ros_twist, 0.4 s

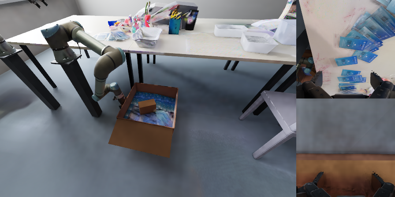R 16 -714 -543, -1 -24 -97, 100 -6 0, 87. L 416 93 274, 3 -57 -82, 100 6 0, 88. Camera -739 -1131 450, 68 15 -72, 20 -98 -2

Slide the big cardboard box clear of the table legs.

right_twist: {linear: {x: 0.004, y: 0.009, z: -0.003}, angular: {x: 0.04, y: -0.01, z: 0.00}}
right_gripper: {position: 0.088}
left_twist: {linear: {x: 0.000, y: 0.000, z: 0.000}, angular: {x: 0.00, y: 0.00, z: 0.00}}
left_gripper: {position: 0.087}
